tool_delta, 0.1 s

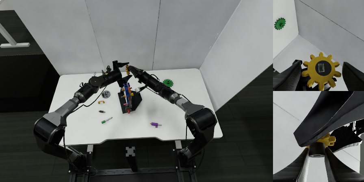R -42 606 554, -79 -18 59, -28 -75 -60, 23. L -63 613 552, 68 29 67, -19 -82 54, 66. Camera 970, -2 83 56, 100 2 0

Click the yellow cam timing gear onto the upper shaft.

R500500500500500500477 L504501477500501501501
